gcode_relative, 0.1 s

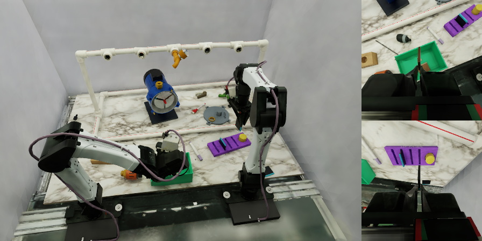R 271 -342 166, -1 0 -100, 24 -97 0, 6. L 124 -3 119, 79 -30 -53, -36 -93 -2, 6. Camera -425 22 886, 71 -9 -70, -12 -99 0

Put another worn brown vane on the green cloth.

T1 G91 G1 X0.0 Y0.0 Z0.0 A0.0 B0.0 C0.0 S0.0
T2 G91 G1 X0.1 Y-0.4 Z0.2 A0.0 B0.1 C0.1 S0.0
